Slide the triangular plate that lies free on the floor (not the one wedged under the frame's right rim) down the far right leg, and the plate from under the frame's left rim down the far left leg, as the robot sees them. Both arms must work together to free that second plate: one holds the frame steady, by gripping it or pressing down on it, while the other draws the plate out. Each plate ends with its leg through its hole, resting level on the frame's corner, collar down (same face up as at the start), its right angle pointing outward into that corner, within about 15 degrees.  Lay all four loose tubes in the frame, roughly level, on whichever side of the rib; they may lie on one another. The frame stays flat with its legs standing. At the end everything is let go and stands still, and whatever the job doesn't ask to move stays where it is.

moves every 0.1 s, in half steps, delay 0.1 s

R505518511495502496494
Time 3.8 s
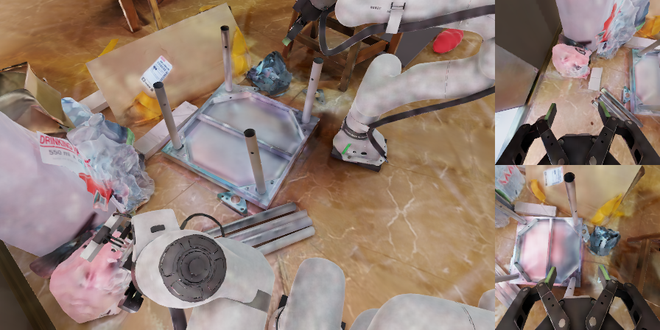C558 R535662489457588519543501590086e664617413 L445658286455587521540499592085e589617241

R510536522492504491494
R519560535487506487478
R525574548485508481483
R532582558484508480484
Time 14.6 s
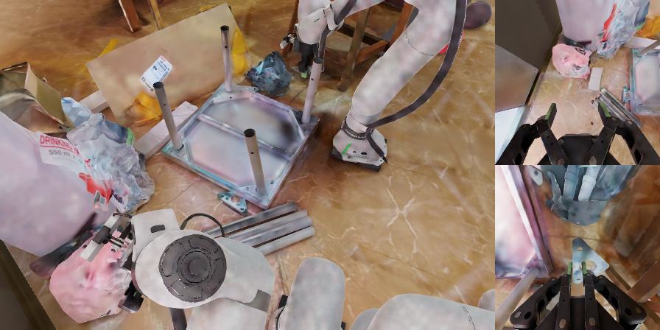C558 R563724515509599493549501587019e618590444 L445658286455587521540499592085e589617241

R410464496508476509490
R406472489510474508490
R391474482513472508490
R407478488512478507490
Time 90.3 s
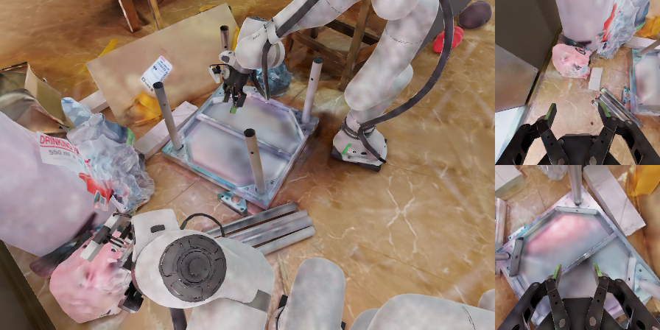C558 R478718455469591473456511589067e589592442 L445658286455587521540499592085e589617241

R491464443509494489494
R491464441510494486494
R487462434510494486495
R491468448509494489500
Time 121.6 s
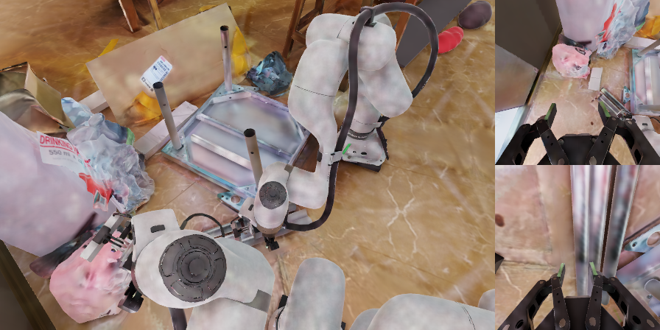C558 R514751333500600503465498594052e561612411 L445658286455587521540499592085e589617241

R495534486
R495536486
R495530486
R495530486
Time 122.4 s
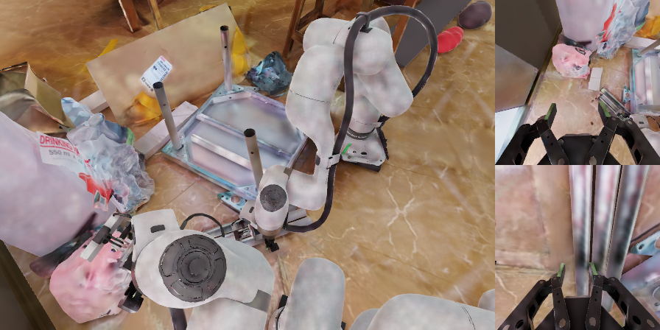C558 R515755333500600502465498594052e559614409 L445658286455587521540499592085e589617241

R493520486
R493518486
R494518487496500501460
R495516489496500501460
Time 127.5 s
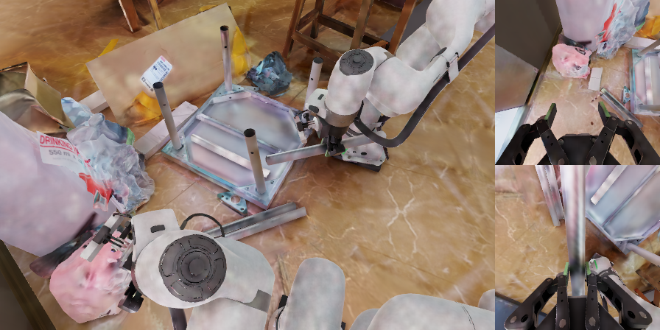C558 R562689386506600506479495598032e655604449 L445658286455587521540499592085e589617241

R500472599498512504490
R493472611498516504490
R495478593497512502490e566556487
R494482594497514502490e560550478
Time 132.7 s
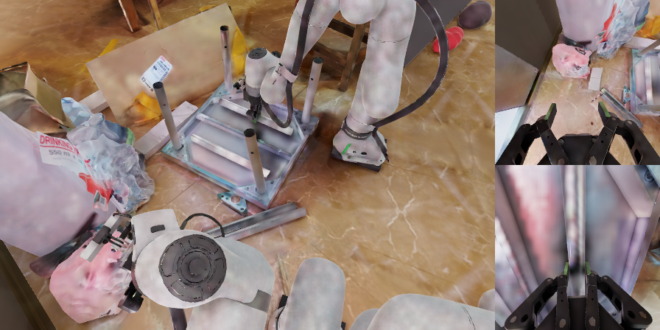C558 R509753474501600502550497586032e574598448 L445658286455587521540499592085e589617241

R499496496
R499490496
R499486496495500503490
R499486496495500503490
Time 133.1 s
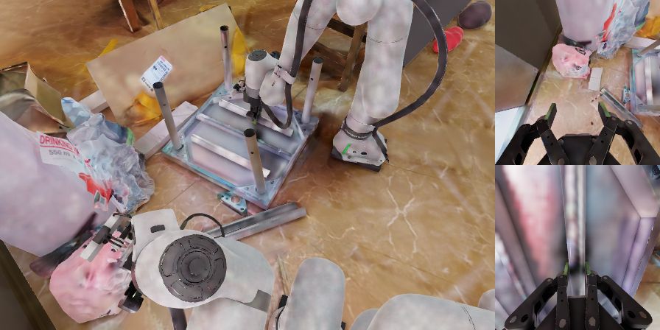C558 R509755474501600502550497586032e572599449 L445658286455587521540499592085e589617241

R499486496495500503490
R501486497
R502486499
R502486499
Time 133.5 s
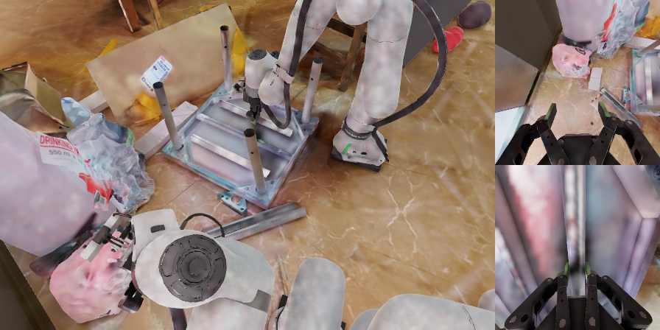C558 R508755474501600501550499586032e572599449 L445658286455587521540499592085e589617241

R503488498
R505490497
R508494494
R511498495
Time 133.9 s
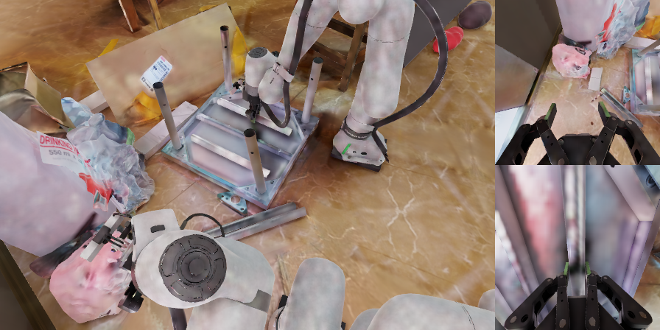C558 R507753474499600501550500586032e574598449 L445658286455587521540499592085e589617241

R511500495
R509502496
R506500498
R502500499
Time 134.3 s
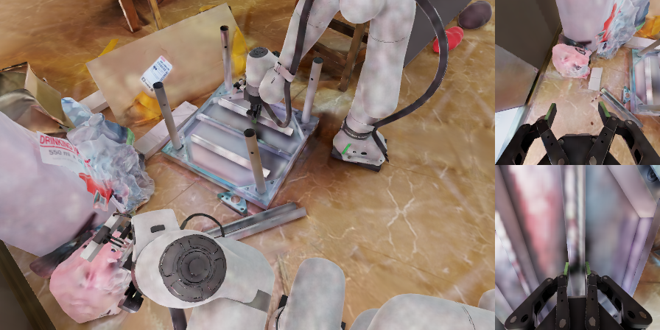C558 R508753474500600500550500586032e574598449 L445658286455587521540499592085e589617241

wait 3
R498504501
R498508501
R498512501500500500514
R498516501500500500514
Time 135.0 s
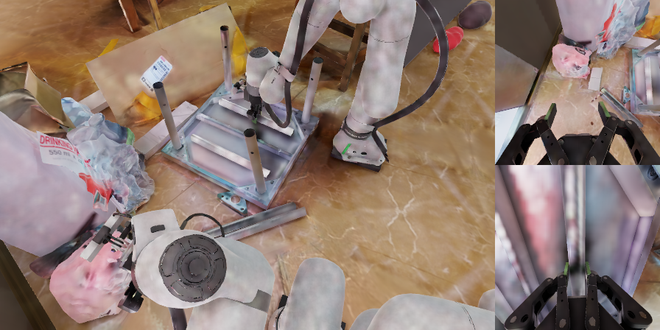C558 R509753474500600500550500586032e575598449 L445658286455587521540499592085e589617241

R498516501500500500514
R498516501500498500510
R498516501
R498516501
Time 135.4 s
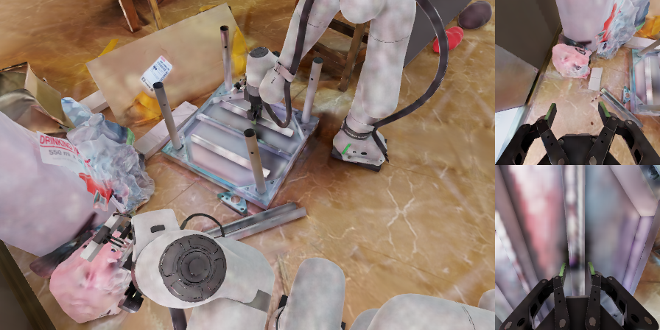C558 R509753473500600500550500587046e575598449 L445658286455587521540499592085e589617241

R497494499
R496474498
R488436482502498499500
R481400462503496498500
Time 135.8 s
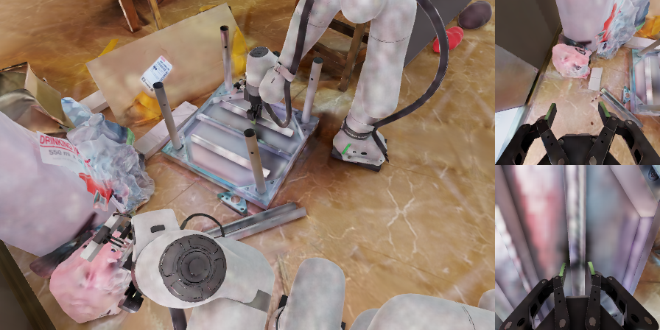C558 R508752473500600499550501587046e576597448 L445658286455587521540499592085e589617241

R466382431506492498500
R454376408509490499500
R454402403509488499500
R455430409509490499500
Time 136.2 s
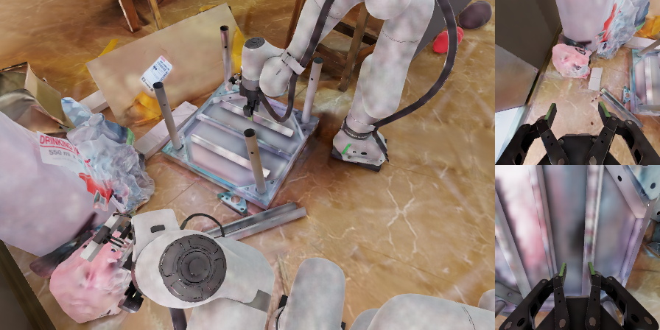C558 R504736463500600500546500589046e587593444 L445658286455587521540499592085e589617241

R459452422509490496500
R466476450509494496500
R462480451509494496500
R459478446509494496500
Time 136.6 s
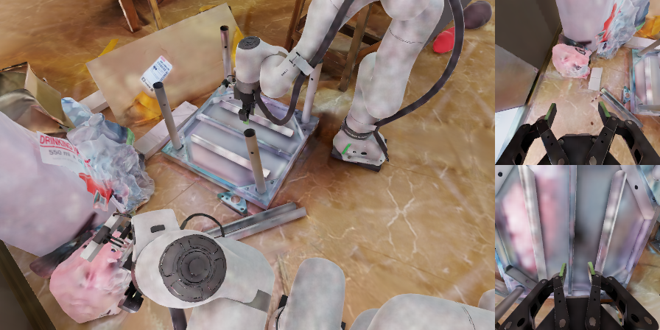C558 R500727450500600501540499591046e593591441 L445658286455587521540499592085e589617241

R453474435509492496500
R459480446509494496500
R458482442511492498500
R457482440511492498500
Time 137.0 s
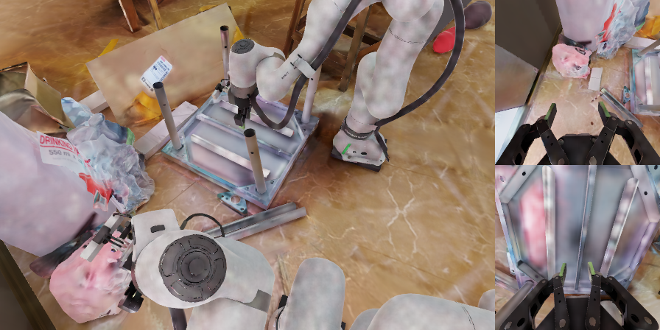C558 R495723440501600502536498593046e593591439 L445658286455587521540499592085e589617241

R453482430511492498500
R457488444509494496500
R455490441509492496500
R451494439512492497500
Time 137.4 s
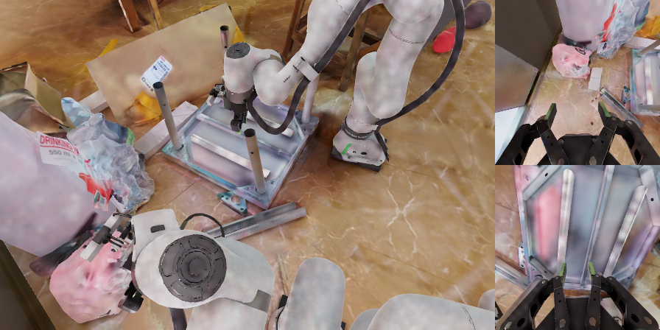C558 R492718430500600504531496595046e593591437 L445658286455587521540499592085e589617241

R446492428512490497500
R452500440512492497500
R452500436509492496500
R452502433511490498500
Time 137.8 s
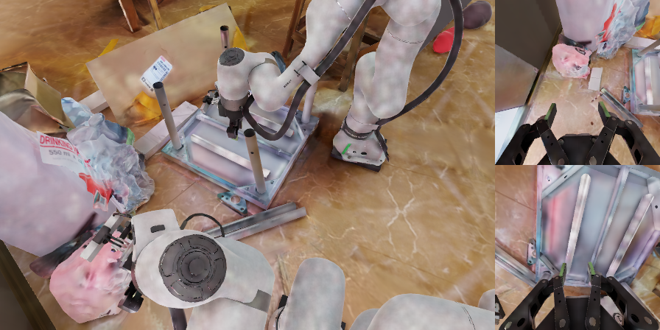C558 R489714420501600506525494597046e591592435 L445658286455587521540499592085e589617241

R448498424512488497500
R455502437511492498500
R456504431511490498500
R455508429511488498500
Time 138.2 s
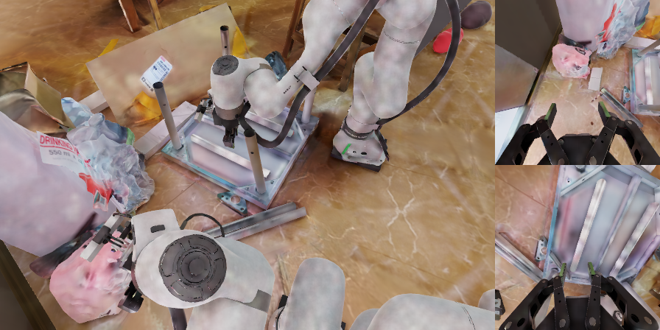C558 R485711409501600508519492598046e587593433 L445658286455587521540499592085e589617241

R454508418513486498500
R457510433512490499500
R462516427512488499500
R466522424512486499500
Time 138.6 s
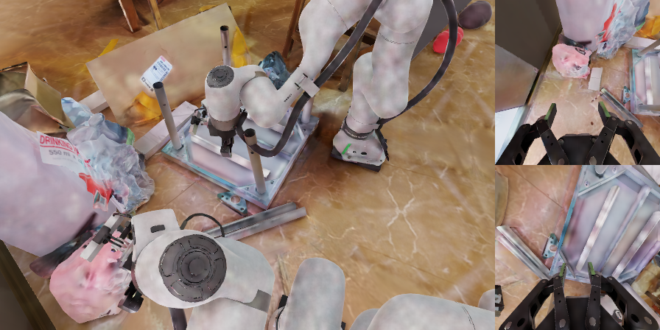C558 R483709398501600510510490599046e583594431 L445658286455587521540499592085e589617241

R469524415512482499500
R472524430512486499500
R481530429512486499500
R487538427513484501500
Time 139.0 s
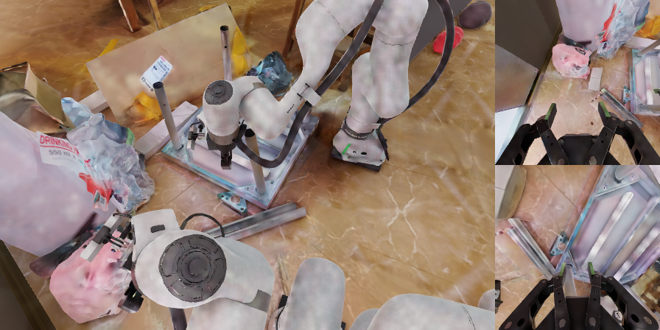C558 R482710386501599512500488599046e580596428 L445658286455587521540499592085e589617241

R493544418513480501500
R491540434511484502500
R499546435511484502500
R506552438512484504500
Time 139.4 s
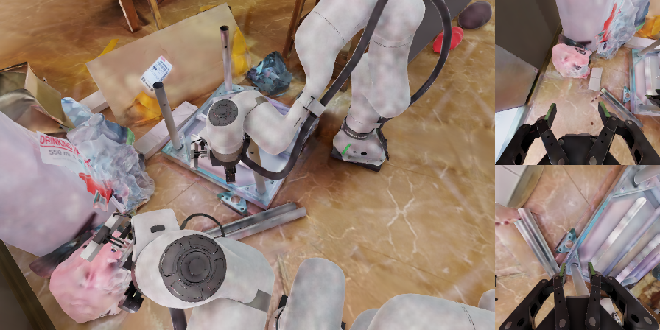C558 R485713375500599514490486598046e577598425 L445658286455587521540499592085e589617241

R514560432512480504500
R507554442509486506500
R512562443509486506500
R515570447507484507500
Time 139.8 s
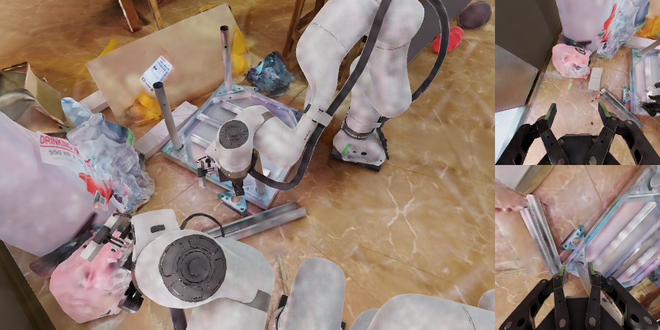C558 R490717367498598518480482596046e575599421 L445658286455587521540499592085e589617241

R522580444507482507500
R517572454506486505500
R515580461504488507500
R508580468504490507500
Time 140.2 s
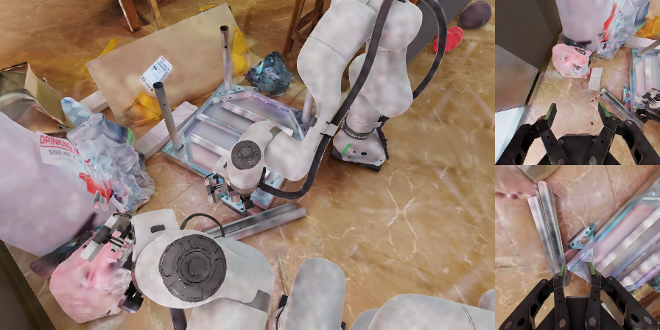C558 R495724360496598520471480594046e573601418 L445658286455587521540499592085e589617241

R505582472504492507500
R504578473504494507500
R502570474503496508500
R497554481502498506500
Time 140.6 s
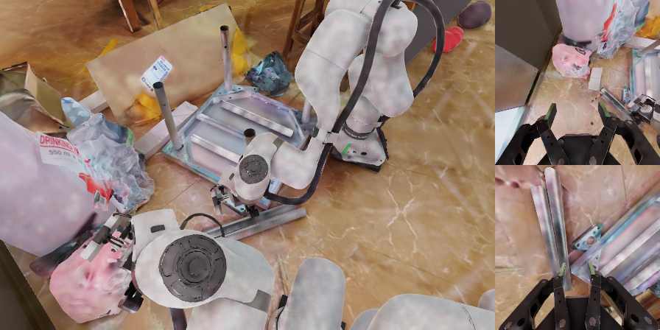C558 R498732357495598522467478592046e571603416 L445658286455587521540499592085e589617241

R493550486502498506500
R489546491502500506500
R487546492502500506500
R489548491502500506500
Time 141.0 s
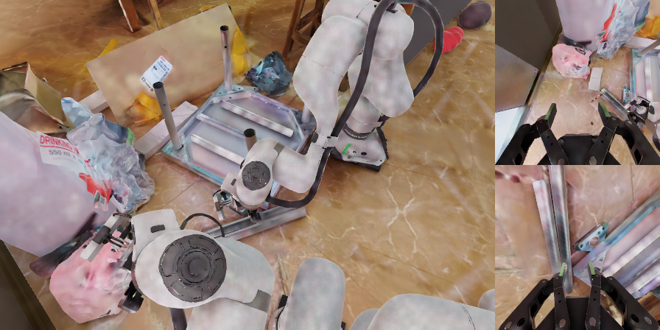C558 R499735356495597522465478591046e569604414 L445658286455587521540499592085e589617241

R489550491502500506500
R489550491501500509500
R487548492501500509500
R487542492502502506500
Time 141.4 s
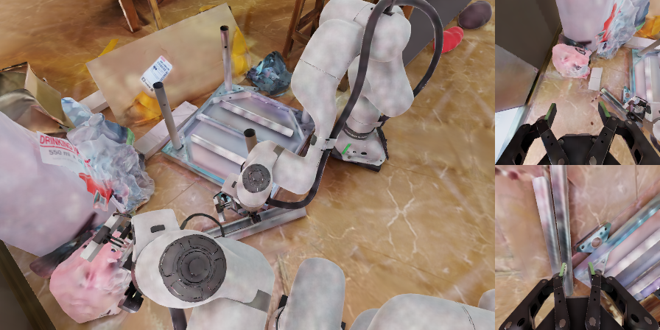C558 R499738355495597522465478591046e568605414 L445658286455587521540499592085e589617241

R488536493502502506500
R488530493502502506500
R487528492502502506500
R487528492502500506500
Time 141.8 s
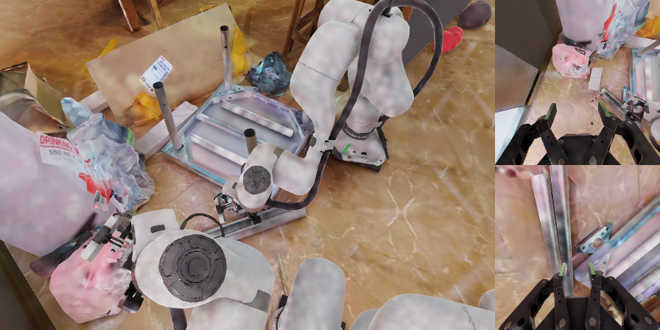C558 R500740356495597522465478591046e567606413 L445658286455587521540499592085e589617241

R487528492502500506500
R487526492502500506500
R491520494
R491510494
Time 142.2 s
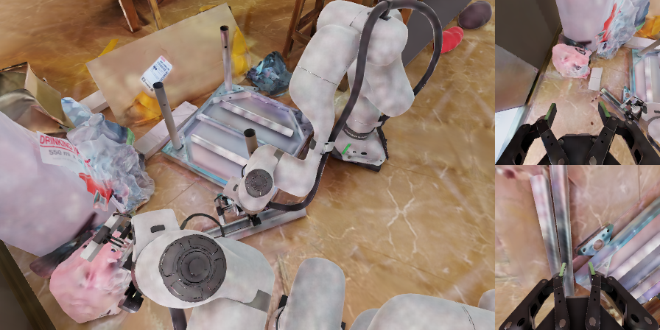C558 R499742355493597522466476591046e566607412 L445658286455587521540499592085e589617241

R492500496
R493494497
R496494501
R499496503
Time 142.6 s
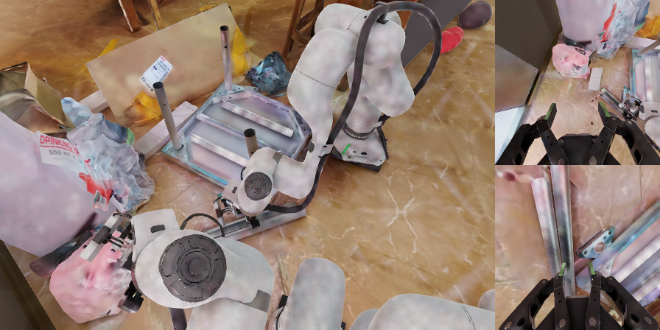C558 R498743354492597522466476591046e565608411 L445658286455587521540499592085e589617241

R503498505
R503498505
R503498505
R503498505
R503498505
R503498505
R503498505
R503498505
R502498503
R504498502
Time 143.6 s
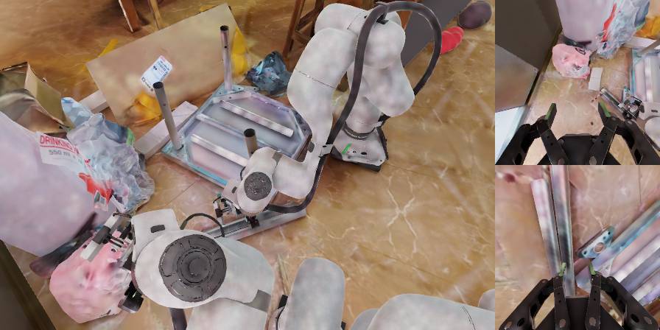C558 R498743354492597523466476591046e565608411 L445658286455587521540499592085e589617241

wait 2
R503512501500500500506
R502526503500502500506
R501536502500502500506
R500544500
R498544494
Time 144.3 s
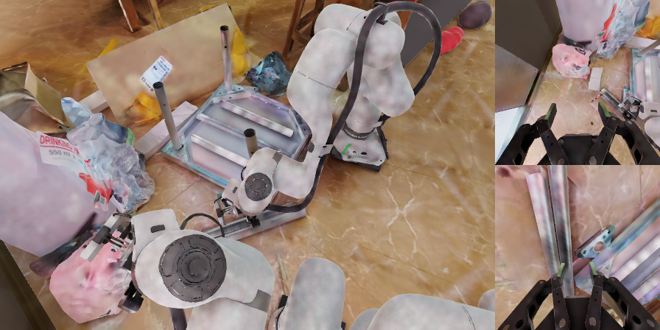C558 R498745356492597524466475591052e565609411 L445658286455587521540499592085e589617241

R496542491
R495538486
R494534487
R493534486
